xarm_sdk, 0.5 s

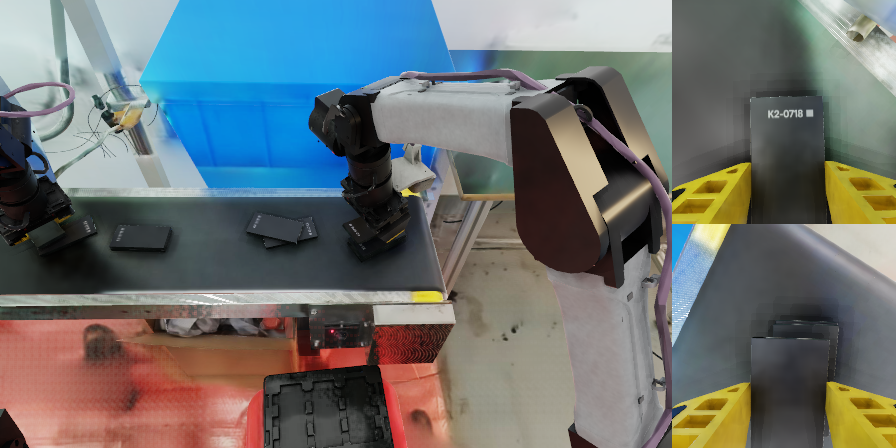R 375 -102 49, 15 -19 -97, -84 -54 -3, 44. L 396 457 20, 24 32 -92, 71 -70 -6, 43. Camera -53 -5 577, 62 -4 -78, -4 -100 3
right.set_servo_cartesian([375.2, -101.9, 48.7, -178.2, -13.8, -58.0])
right.set_gripper_position(396)
left.set_servo_cartesian([396.3, 456.6, 20.1, -176.5, -23.1, 43.9])
left.set_gripper_position(391)

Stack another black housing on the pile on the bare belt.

right.set_servo_cartesian([368.9, -109.7, 39.3, -184.8, -18.8, -56.0])
right.set_gripper_position(297)
left.set_servo_cartesian([396.3, 456.7, 20.1, -176.6, -23.2, 44.0])
left.set_gripper_position(307)
